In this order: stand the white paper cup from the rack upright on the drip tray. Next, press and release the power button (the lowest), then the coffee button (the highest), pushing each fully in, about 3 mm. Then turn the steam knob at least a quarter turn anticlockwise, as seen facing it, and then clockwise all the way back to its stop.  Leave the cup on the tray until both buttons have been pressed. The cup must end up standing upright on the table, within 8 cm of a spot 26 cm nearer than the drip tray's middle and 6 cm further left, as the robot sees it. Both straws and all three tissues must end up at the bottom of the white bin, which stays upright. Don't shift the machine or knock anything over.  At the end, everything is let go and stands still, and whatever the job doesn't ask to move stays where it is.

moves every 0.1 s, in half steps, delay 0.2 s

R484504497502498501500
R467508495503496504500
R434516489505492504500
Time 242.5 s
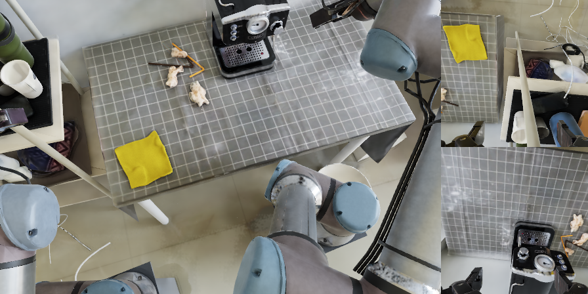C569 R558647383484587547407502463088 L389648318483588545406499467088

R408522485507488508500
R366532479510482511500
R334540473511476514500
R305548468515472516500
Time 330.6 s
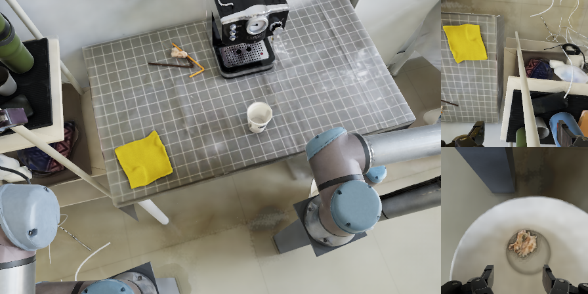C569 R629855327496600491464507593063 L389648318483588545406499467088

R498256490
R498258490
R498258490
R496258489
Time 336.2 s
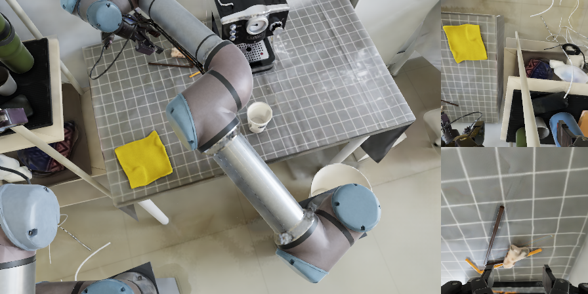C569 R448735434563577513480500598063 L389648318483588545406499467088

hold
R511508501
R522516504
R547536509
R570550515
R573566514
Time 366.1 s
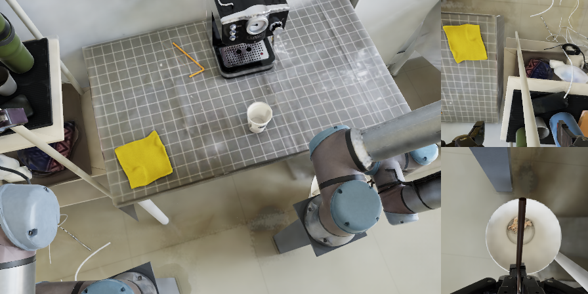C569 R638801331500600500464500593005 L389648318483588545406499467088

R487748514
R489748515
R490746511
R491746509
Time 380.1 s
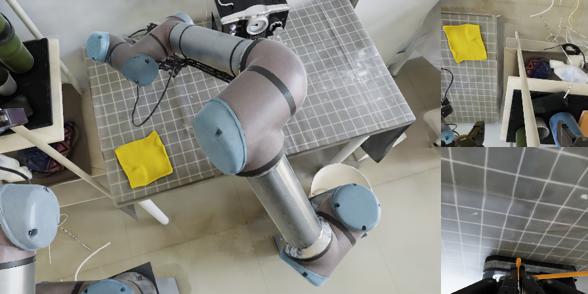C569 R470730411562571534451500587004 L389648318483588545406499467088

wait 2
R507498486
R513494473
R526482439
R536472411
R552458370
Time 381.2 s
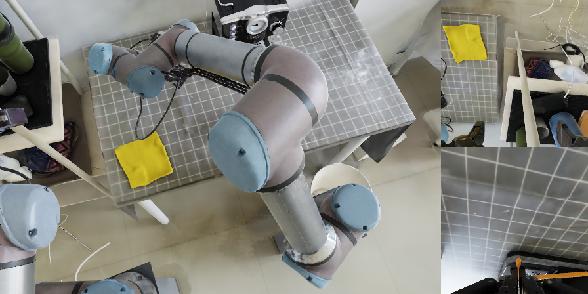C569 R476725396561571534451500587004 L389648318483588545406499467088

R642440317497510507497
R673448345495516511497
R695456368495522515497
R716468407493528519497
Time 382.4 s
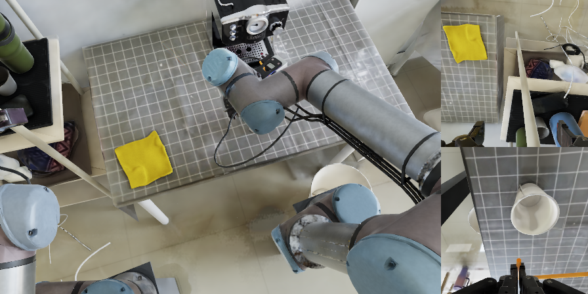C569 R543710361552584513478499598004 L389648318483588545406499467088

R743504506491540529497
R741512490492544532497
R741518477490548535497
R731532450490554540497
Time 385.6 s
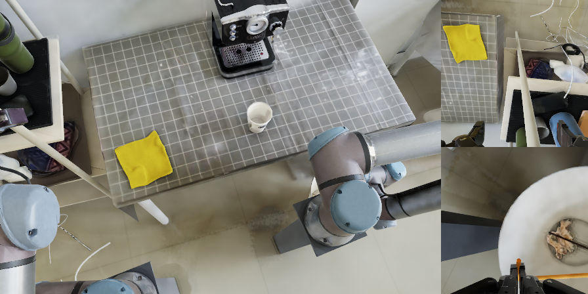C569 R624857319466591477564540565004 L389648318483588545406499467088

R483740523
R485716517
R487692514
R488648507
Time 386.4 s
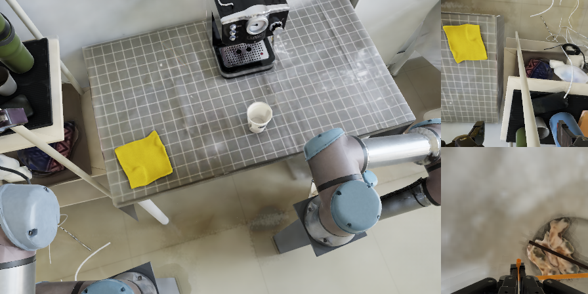C569 R622906324467591477564540565004 L389648318483588545406499467088

R494512499
R494506499
R494504499
R494502499
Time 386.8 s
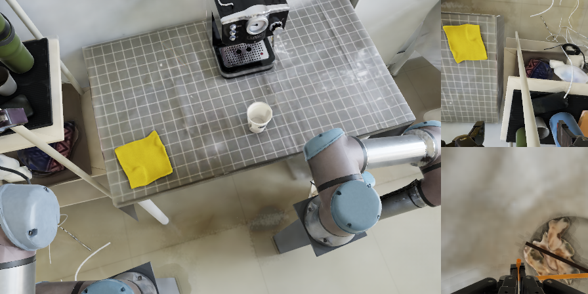C569 R622909324467591477564540565004 L389648318483588545406499467088

R496500498
hold
hold
hold
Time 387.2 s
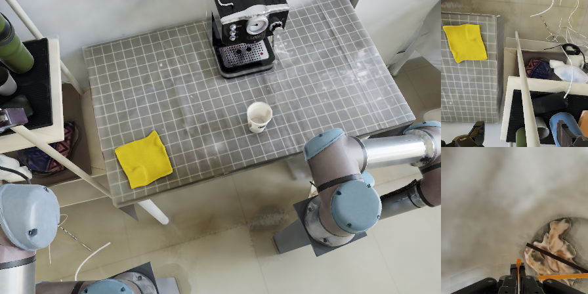C569 R622910324466591477564540565004 L389648318483588545406499467088

R500498500500500500540
R500498500500500500540
R500498500500500500540
R502498501500500500540
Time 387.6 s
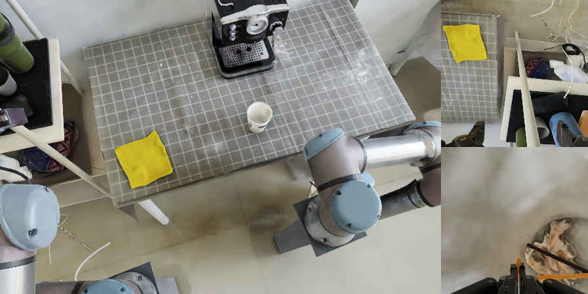C569 R621910324466591477564540565004 L389648318483588545406499467088

R504488502500500500540
R504480500500500500530
R504452500500500500517
R502428501500500500517
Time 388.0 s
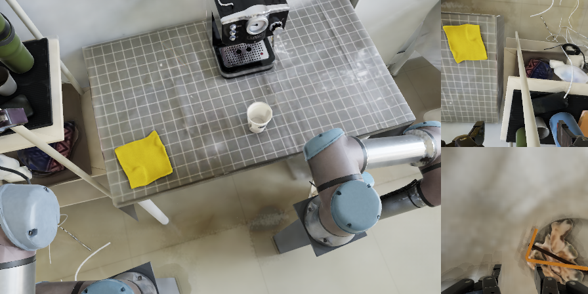C569 R621909324466591477564540565044 L389648318483588545406499467088

R502386501500500500508
R502352501
R502318501
R502296501
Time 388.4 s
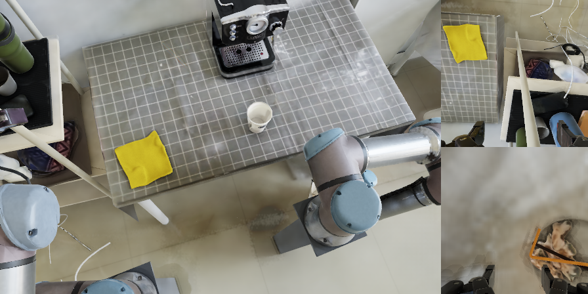C569 R621901324466591477564540565060 L389648318483588545406499467088

R500286500
R500284500
R500304500
R498324499
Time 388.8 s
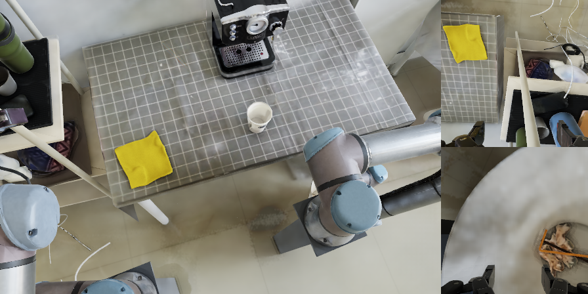C569 R622878324466591477564541565061 L389648318483588545406499467088

R498364499
R498398499
R498436499
R500462500
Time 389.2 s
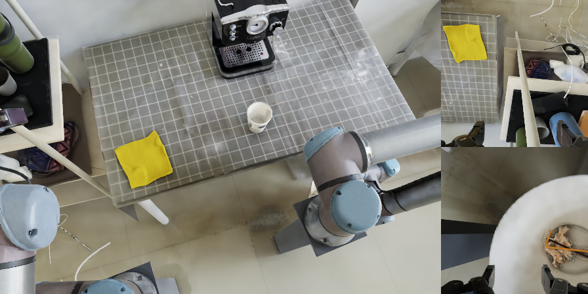C569 R622856324466591477564540565061 L389648318483588545406499467088

R500482500
R500492500
hold
hold
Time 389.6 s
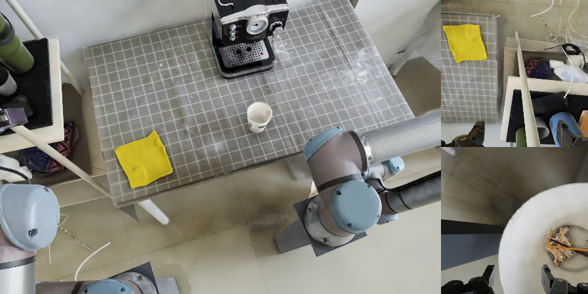C569 R621850324466591477564540565061 L389648318483588545406499467088

hold
hold
hold
hold
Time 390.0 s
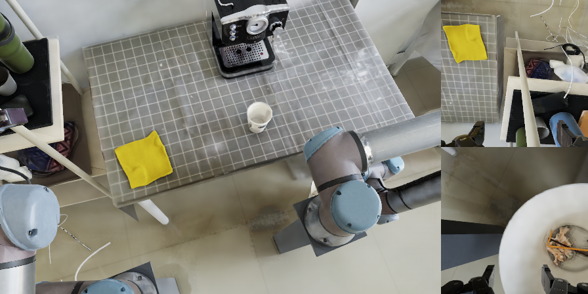C569 R621850324466591477564540565061 L389648318483588545406499467088

hold
hold
hold
hold
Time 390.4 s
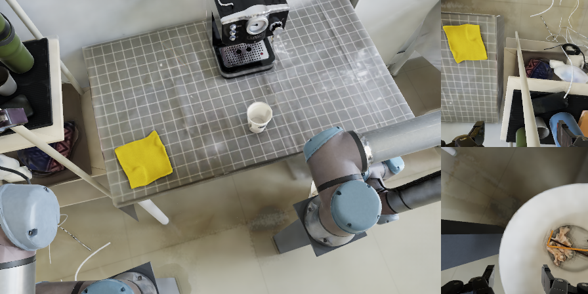C569 R621850324466591477564540565061 L389648318483588545406499467088

hold
hold
hold
hold
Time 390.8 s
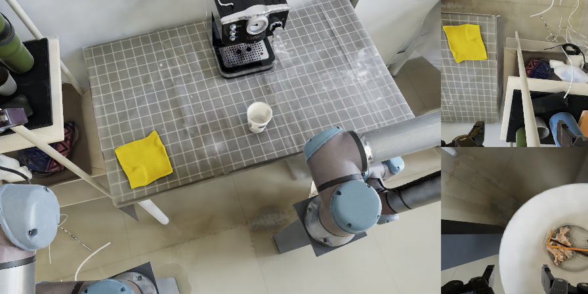C569 R621850324466591477564540565061 L389648318483588545406499467088

done
